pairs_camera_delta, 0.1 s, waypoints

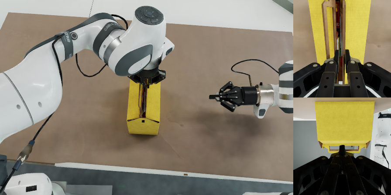R 267 -2 917, -98 3 18, -5 90 -43, 0. L -2 -48 837, -2 42 91, 100 5 0, 14. Camera 965, 2 -43 -90

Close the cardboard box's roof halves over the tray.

R: position x=+0 y=+0 z=+0 rotation rx=-0.2 ry=+0.6 rz=-0.4 | L: position x=+5 y=-6 z=-23 rotation rx=-0.3 ry=+0.1 rz=-0.3 grip=+1
